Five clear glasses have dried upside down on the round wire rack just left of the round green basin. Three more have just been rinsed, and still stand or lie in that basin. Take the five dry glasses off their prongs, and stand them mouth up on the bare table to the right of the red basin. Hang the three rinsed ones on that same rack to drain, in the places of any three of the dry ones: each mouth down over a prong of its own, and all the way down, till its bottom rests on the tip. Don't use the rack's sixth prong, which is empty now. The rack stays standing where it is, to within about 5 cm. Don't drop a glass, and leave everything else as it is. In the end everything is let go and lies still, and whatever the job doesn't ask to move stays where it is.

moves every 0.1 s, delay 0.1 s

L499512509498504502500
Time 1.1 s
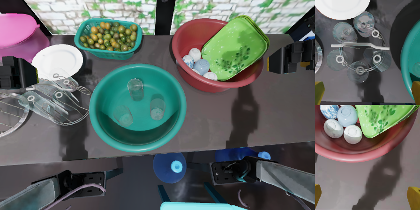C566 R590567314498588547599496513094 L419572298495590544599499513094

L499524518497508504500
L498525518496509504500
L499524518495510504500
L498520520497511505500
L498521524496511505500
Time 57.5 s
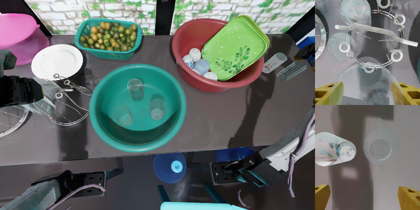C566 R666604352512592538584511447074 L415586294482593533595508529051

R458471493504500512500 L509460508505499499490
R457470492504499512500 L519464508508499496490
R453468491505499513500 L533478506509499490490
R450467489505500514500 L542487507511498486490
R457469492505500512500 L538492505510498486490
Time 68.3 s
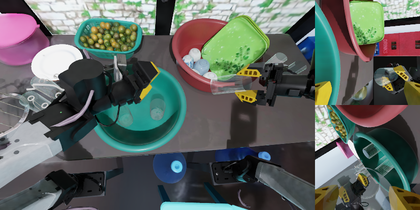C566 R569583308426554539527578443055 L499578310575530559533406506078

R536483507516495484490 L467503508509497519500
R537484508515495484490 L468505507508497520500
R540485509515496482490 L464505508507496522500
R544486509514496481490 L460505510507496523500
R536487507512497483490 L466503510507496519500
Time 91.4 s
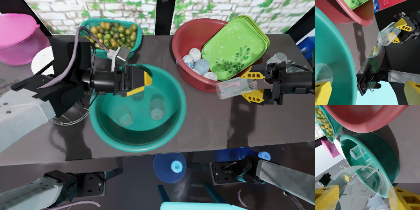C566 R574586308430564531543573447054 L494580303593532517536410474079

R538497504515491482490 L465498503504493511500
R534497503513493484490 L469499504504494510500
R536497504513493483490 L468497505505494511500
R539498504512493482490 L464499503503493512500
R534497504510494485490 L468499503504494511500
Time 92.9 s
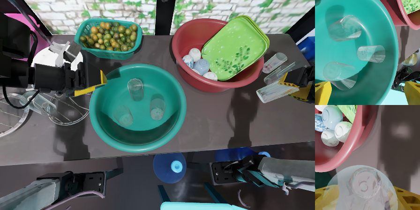C566 R614592311468585541583547468054 L462582303567568530573432493079

R533498508505498488490 L468508501497494512500
R533498508504499488490 L467509500497494512495
R538499511505500487490 L464509498495493513495
R546500514505501485490 L458510498494492515500
R534498508503500489490 L468508499496494512500
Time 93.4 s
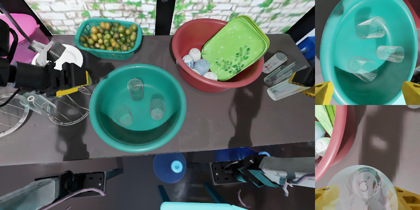C566 R628594315482588545589534469054 L450584303553579532582443502074

R533498510503501489490 L467509498496494512500
R538498513504502487490 L463509496494493513500
R545499516504503486490 L457509496493492515500
R534499510502502490490 L467509497495494512500
R534499511501503490490 L466509496495494512500
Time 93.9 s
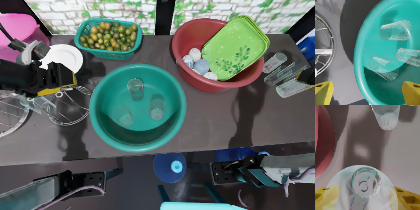C566 R643599321496588547592522467054 L437586304536588532590458512074

R538498515502504489490 L463508495494493512500
R546499519502505487490 L457508495493491514500
R535498512502504491490 L467508495493493511500
R535499512501506492490 L466508494493493512494
R538498516501507491490 L463508493493493513494
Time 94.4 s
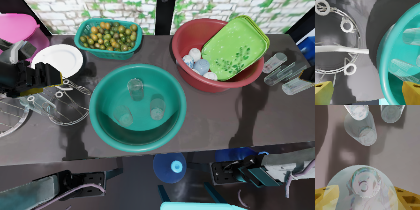C566 R654602326507589546592512463054 L426588304522593530594471520071

R545498522502509489490 L456508492492491514500
R534498515501508492490 L466508492493493511500
R529498513501508494490 L468507492493494511500
R530497515501508493490 L468507492493494511500
R533501518502508492490 L464507492493492512500
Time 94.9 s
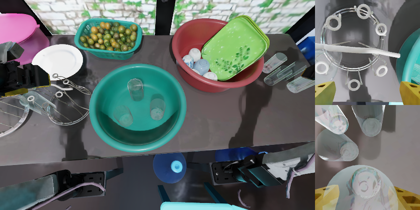C566 R665606332517588545590505457054 L415590304508596527595484527069

R532508517501508493490 L463507492493492512500
R521504511501506495490 L472506493494494509500
R516505509501505496490 L475508493495494508500
R514503509502504496490 L476510493495495508500
R514506509502504496490 L477512492495495507500
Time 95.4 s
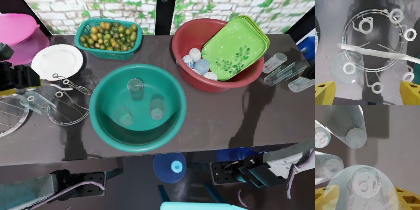C566 R674612336525587543587500450054 L405592304495597524594496533069

R509506507500503497490 L482513491494495505500
R507506505500503498490 L486516491494496503500
R505506505501502498490 L489519490494496502500
R504506506501501498490 L490521489493497502500
R502509503 L491521488493497501500
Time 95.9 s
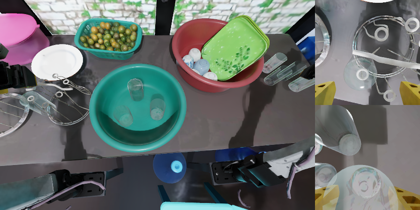C566 R677614338529585543585498448054 L401593305490597523594501535069

R500513502500501500490 L491520489494497501500
R500515502 L491520489494497501500
R500514501 L492520489494497501500
R499511501 L493517489494497501500
R499507501 L494515488494497500500
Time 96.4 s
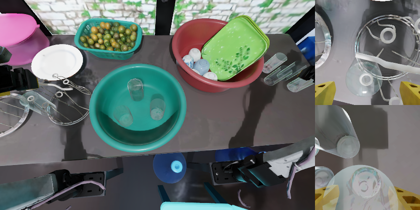C566 R678617339529585544585498448054 L400596305488597523593503536069

R499505501 L495513488494497500500
R500504501 L495513489495497500500
R499504501 L496513489495497500500
R499504501 L496513489494497500500
R499504501 L496509491496497500500
R499503501 L497505494497498500500
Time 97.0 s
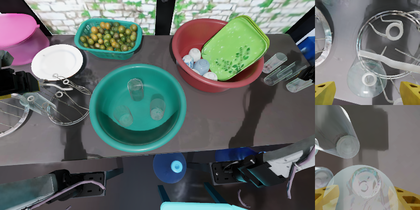C566 R677618339529585544585498448054 L399599303487597520593505537069

R499502500 L499504496
L501502498
L501502499
L501502499
hold
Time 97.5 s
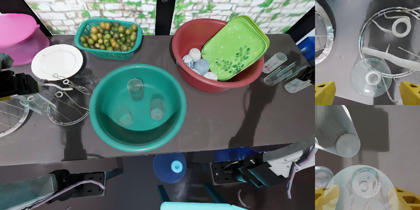C566 R677619339528586543585498447054 L398600302487598518593505538069

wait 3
R500502500 L502507500
R500506500 L503514499499501500500
R499509500 L502517500
R499510499 L500514502
R499508499 L500508502
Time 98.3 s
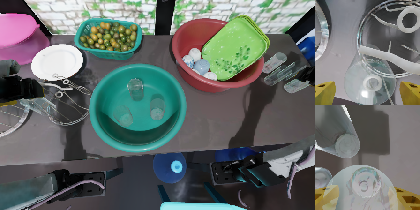C566 R677621339529585544585498447054 L399606301489598515593505538069

R500507500 L500506502
R500507500 L499504503503501502500
R500508500 L499504503503501502500
R499509500 L499503503503501502500
R499510499 L499502503503501502500
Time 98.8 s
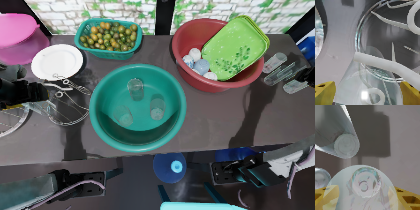C566 R677622339529585544585498447054 L399611301489598514593505538069

R500510500 L499502503503501502500
R500509500 L499500503503501502500
R499507499 L499497503503501502500
R499505499 L499495503503501502500
R499504499 L499495503503501502500
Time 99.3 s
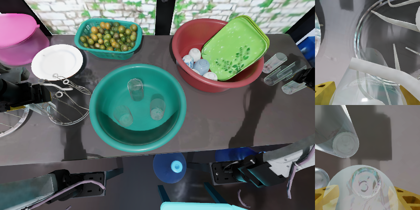C566 R677624339529585544585498447054 L399613301489598515593505538069

R499504499 L499495503503501502500
R499504499 L499494502502501502500
R499504499 L500494502
R499504499 L500495502
R499504499 L500497501
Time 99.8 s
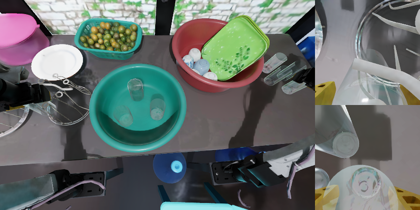C566 R677624339529585544585498447054 L398613301487598516592506538069

R499503499 L500497501
R499503499 L500498501
R499503499
R499503499
R499503500
R499503499
R499503499
R499503500
R500503500
R500503500
R500503500
R500503500
R500503500
R500503500
R500503500
R500502500
R500502500
R500502500499500500522 L499499501501500500472
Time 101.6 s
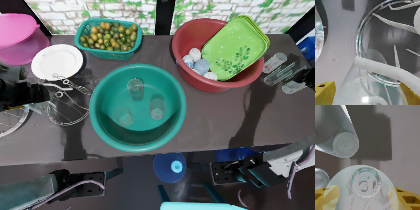C566 R677624339529585544585498447054 L398612301487598516592506538069

R500502500499500500522 L499499501501500500472
R500499500500500499514 L499499501501500500487
R502488501502500497500 L500499501501500499490
R502485501502501497500 L501499501501500499490
R502486501503501497500 L501499501501501500490
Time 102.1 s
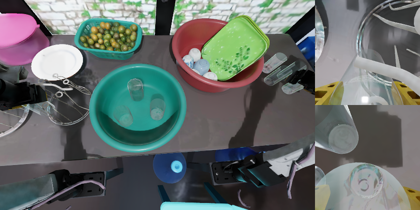C566 R677628339527587541585499447074 L398612301487598516592506538051

R503470503503500496500 L500488500502500500490
R504454503504500496500 L500477499503500501490
R505441505504500496500 L501467498504500502490
R509432509506500495500 L502464498505500502490
R499436506505500498500 L502464497505500502490
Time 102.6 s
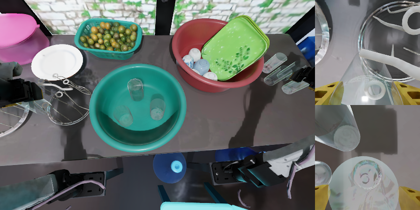C566 R676618338527588540585499447074 L398604301485597519593507537051

R489445502504500502500 L502466497504500501490
R480461500504500505500 L503467498504500501490
R476471501504500507500 L503467500504500501490
R472478500504500509500 L503466500504500501490
R471480501505500510500 L503465501504500501490
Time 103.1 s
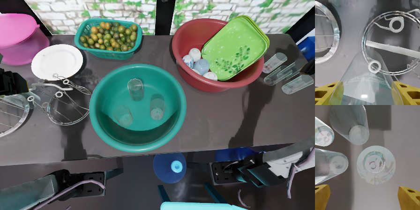C566 R670608335521590538585503447074 L399591300483596523592507538051

R470481500505500511500 L503462500504500501490
R468484498504500512500 L502461501504499501490
R467487498503500512500 L511468501505500498490
R465490497503500513500 L519478501505500495490
R462491496503500515500 L533494501505501489490
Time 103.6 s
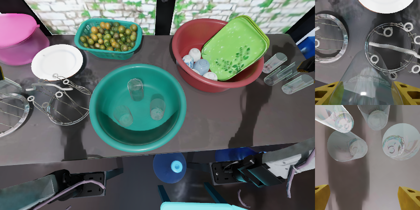C566 R657604333507592538583516447074 L401573299481593531593507537051

R460490495503500516500 L542502502507500486490
R466490497503500513500 L540505500507499486490
R464490497503500514500 L542510499507499484490
R461490496502500515500 L544513501507499483490
R466491496502500514500 L540514501504499484490
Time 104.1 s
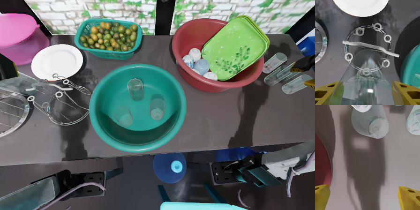C566 R644602330492592537579529446074 L416571300493590544594491534051

R465490497503500514500 L542513500504499483490
R463490495503500515500 L543513501504499482490
R466490496502500514500 L539513499503499483490
R464489497502500514500 L541513499502499482490
R461489496502501516500 L544514500502500481490
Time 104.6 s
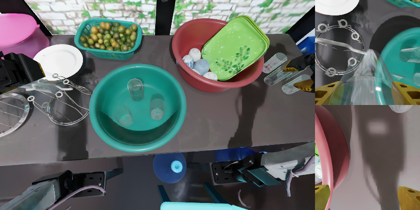C566 R632600328478590537574540446074 L430572301508584553591473530051

R465491495502501514500 L539514499501500483490
R465489496502501515500 L540514498500500482490
R462489495502501516500 L543513499500501481490
R466490496502500515500 L539513498499501483490
R464489495502500515500 L540514497498502482490
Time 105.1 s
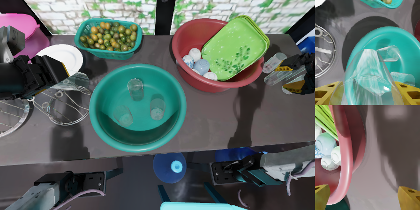C566 R619598325464586536566551445074 L446572302525576559586455523051

R462488494502500516500 L542514498498502482490
R465489495501500515500 L538514497497502484490
R464488496502501516500 L539515496496502483490
R462488495501501517500 L541515497497503482490
R466489495501501515500 L536514496496503484490
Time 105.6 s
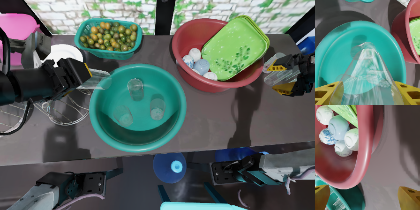C566 R607596322451580535558560445074 L460572304541566563578438514051

R465487495501501516500 L538516495494504484490
R462487494501501517500 L541515497495504483490
R466488495501501516500 L536515496495504485490
R464487495501501517500 L536517494493505485490
R463487494501501518500 L540516496494506484490
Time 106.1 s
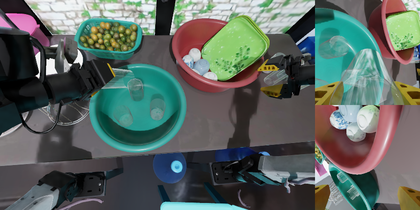C566 R595594319439572535548568444074 L474573305556555562566425508051

R467488496501501516500 L536515495494505486490
R467486497501501516500 L537520495492506486490
R464486496501501517500 L540522497492507485490
R468487495500501516500 L535523497491507487490
R466485494500502517505 L536525496489508487490
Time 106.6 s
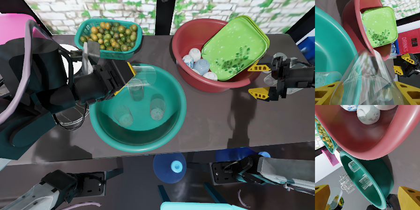C566 R583592316430563534538573444074 L487571305570540559551414498051

R464485495500502518505 L539523497491509486490
R467486494498501517500 L535522496491508488490
R467486493497501519500 L536526494489509489490
R465486493497501519500 L539524496491510487490
R468487492496501518500 L535523496491509489490
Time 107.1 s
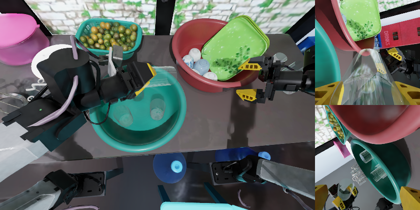C566 R569589314421549536526580446079 L503571307583522551530405491051

R467486490495501517500 L534527495489510490490
R468489492494500516500 L534525495490510490490
R469490490493500515500 L533523495491511490490
R480493492492500513500 L522525494490508495490
R483495494491501510500 L518522494491507496490
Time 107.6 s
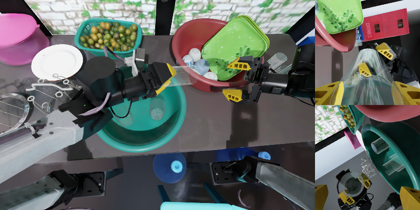C566 R558586312415539536516584448079 L514573307590510542515402491051

R484496497493500508500 L517515495493507495490
R484496496494500507500 L518514495494507495490
R488498497495501505500 L516515496494506496490
R490500498495501504500 L514511496495505497490
R492501499495501503500 L513509497495505497490
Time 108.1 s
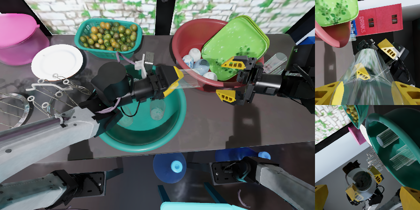C566 R552584311413534535510583445079 L519576307593504536507401492051

R492501499496501503500 L513506497496505497490
R493501500497501502500 L513505498497505496490
R493501499497501502500 L513502498498504496490
R496502500497501502500 L511502499498504497490
R498502500497501501500 L508502499497503499490
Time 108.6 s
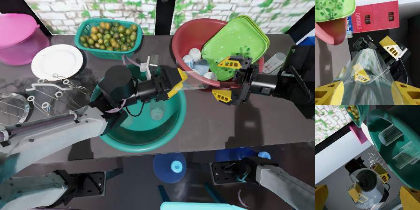C566 R549584311412532536508582444079 L522577307594500533502400493051

L506502499498502499490
L505501499
L505502499
L504502499
L504502499
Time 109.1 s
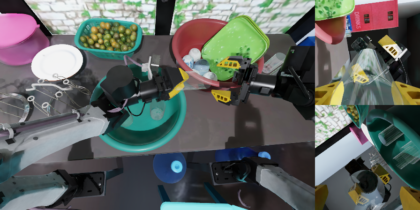C566 R549584311413533536507581442079 L523577307595499532501400494051

L502501499
hold
hold
hold
R490501497499498501500
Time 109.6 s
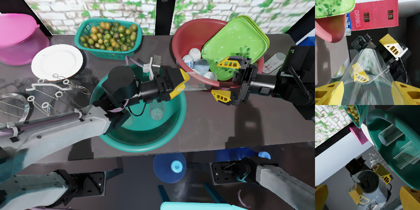C566 R549584311413533536507581442079 L524577307595499531501400495051

R483502494499497501500
R483502494
R486501497
R488499500
R490500501499503500500
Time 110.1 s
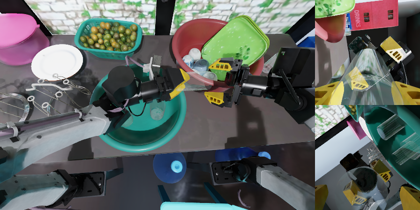C566 R541584309410531531509582443079 L524577307595499531501400495051

R495501501499503500500
R497501502498504500494
R495500502499503499494
R494499502500503499500
R494499503500503499500
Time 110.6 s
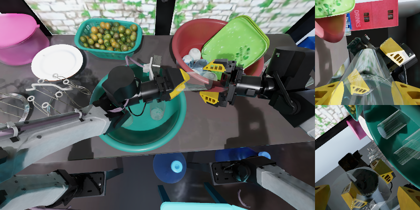C566 R538585309411531532508581442073 L524577307595499531501400495051

R496499503500503500500
R498500503500503500500
R500501502
R501500502
R502499502
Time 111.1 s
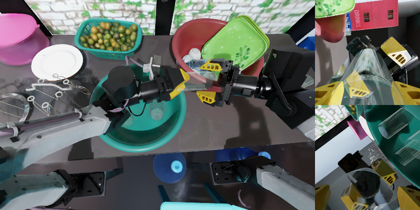C566 R536585309411531533507581441073 L524577307595499531501400495051

R502499501
R502499501
R501499501
hold
hold
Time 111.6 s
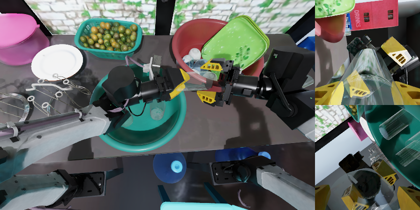C566 R536584309411531534506581442073 L524577307595499531501400495051

hold
hold
R500500500500500500467
R500500500500500500467
R500500500500500500486
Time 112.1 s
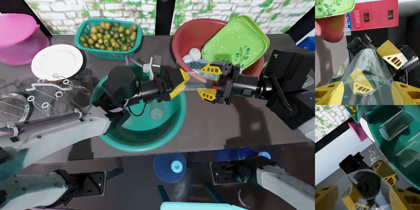C566 R536584309412532534506581442053 L524577307595499531501400495051

R500499500500500500490
R500499500500500500490
R500499500500500500490
L500500500499500501528
L500500500499500501528
R508499501 L495502499499500501517
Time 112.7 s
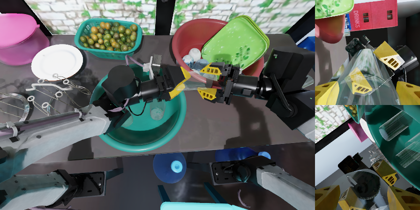C566 R537585309412532535506581442051 L524576307595498531500400494078

R516498502501500500490 L490505498
R522495503 L485505498
R524491503505498501490 L482505497
R528488504506498498490 L476504499500498503500
R532483506508498495490 L473501499501498504500
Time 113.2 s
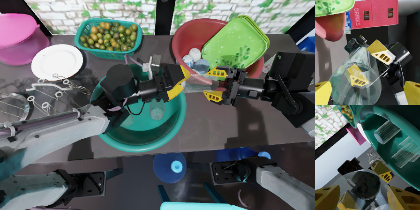C566 R545589309414536535506575435051 L522577307595500530501400495079

R533478507512497492490 L474502501502497508500
R532474506516495490490 L478509501502498512500
R535475505517493487490 L480512503503498515500
R539478505516493484490 L481508506506498516500
R533481507517493486490 L485498506509498512500
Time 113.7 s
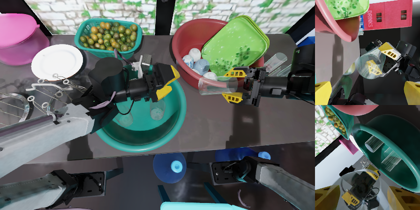C566 R560587307420551533516570430051 L515582308593518532519402500079

R535484509518494484490 L485493508511499512500
R540487507514495482490 L483497509509498515500
R536489507513496484490 L484498509509498513500
R538491508512495483490 L484497510510499514500
R540492506510495482490 L482500512509499516500
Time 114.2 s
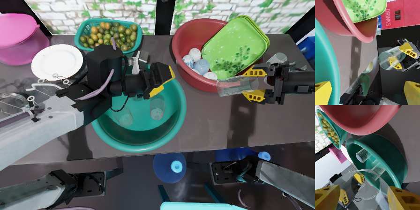C566 R574585308430563534532570436051 L512583310589534531537407495079

R536492508509496484490 L483498512509498514500
R538494508509496483490 L483499513510499514500
R541495507507497482490 L482504512508499517500
R537495507506497485490 L483505512507499515500
R539497507506497484490 L483508514507500516500
